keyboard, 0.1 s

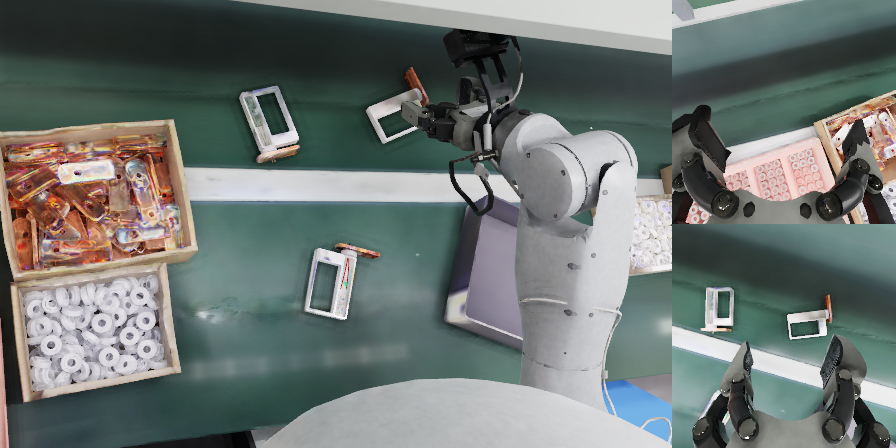R 412 683 382, -24 75 62, 92 -3 38, 81. L -171 636 290, 12 61 78, 99 -1 -14, 121. Camera 840, 36 89 27, 93 -38 0

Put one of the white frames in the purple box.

R> a22 f12 w1 k2 l1 x1
